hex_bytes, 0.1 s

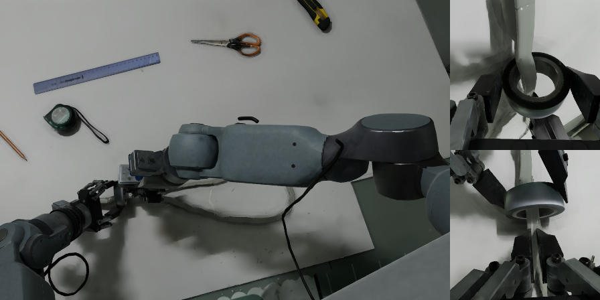R -201 1155 264, -50 86 -6, -11 0 99, 6. L -237 1165 265, 42 75 50, -13 -50 86, 58. Camera 1194, 0 95 30, 100 0 0

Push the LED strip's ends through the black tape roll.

816800811800800800FFF8008008008008008008CD
